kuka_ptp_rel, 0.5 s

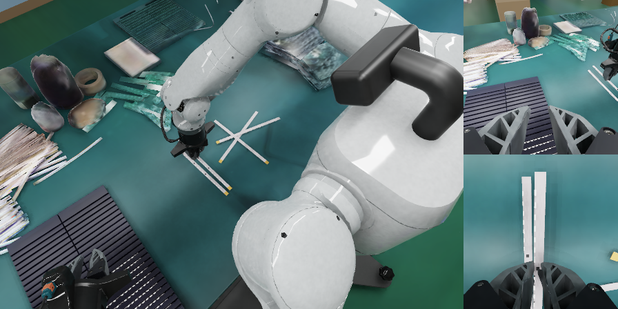R joints -158 108 118 -78 -150 22 -34, 383 64 34, 0 1 -100, -2 -100 -1, 9. L joints 146 -61 -169 -128 -35 42 -65, 250 416 256, 76 -30 -58, -36 -93 0, 19. Camera -9 310 798, 36 -36 -86, -71 -71 0

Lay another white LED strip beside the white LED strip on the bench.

R: PTP_REL {A1 -0.38, A2 0.01, A3 -0.02, A4 0.21, A5 -0.60, A6 -0.13, A7 0.18}
R: GRIP(0.0)
L: GRIP(17.9)
